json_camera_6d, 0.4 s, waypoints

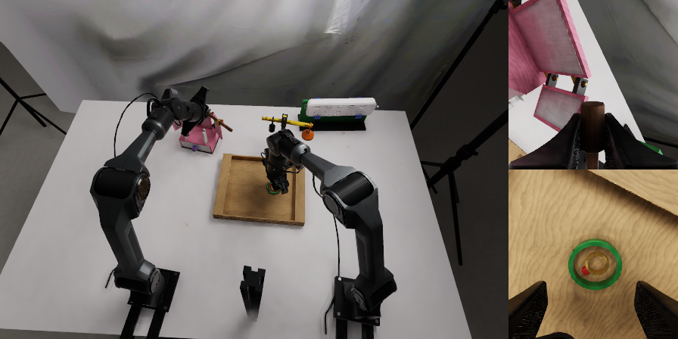R 68 35 981, -3 47 88, 32 84 -44, 68. L -163 -190 949, 29 -19 94, 47 -83 -31, 17. Camera 930, 0 -51 -86
{"right": {"position": [0.068, 0.035, 0.981], "rotation": [0.947, -0.269, 0.175, 0.320, 0.839, -0.440], "gripper": 0.068}, "left": {"position": [-0.163, -0.190, 0.949], "rotation": [-0.835, -0.528, 0.153, 0.467, -0.828, -0.309], "gripper": 0.017}}

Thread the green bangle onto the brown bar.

{"right": {"position": [0.072, 0.050, 1.005], "rotation": [0.934, -0.301, 0.191, 0.356, 0.807, -0.471], "gripper": 0.068}, "left": {"position": [-0.163, -0.190, 0.949], "rotation": [-0.836, -0.528, 0.149, 0.468, -0.828, -0.309], "gripper": 0.000}}
